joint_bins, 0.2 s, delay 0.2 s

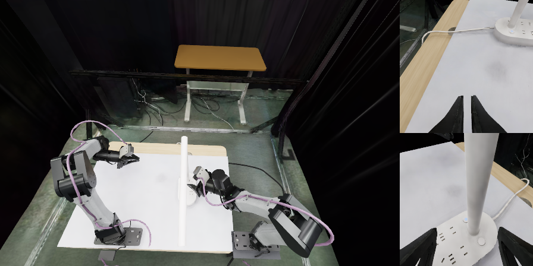R joints 44 81 26 29 -16 -7, 238 -13 123, 42 80 -43, 88 -47 -2, 64. L joints 22 111 74 -64 55 102, 343 296 119, 20 -80 -56, -97 -26 2, 7. Camera -87 -34 904, 62 0 -78, 3 -100 3

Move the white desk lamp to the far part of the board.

130 135 134 132 130 128 164 128 128 128 128 128 128 20
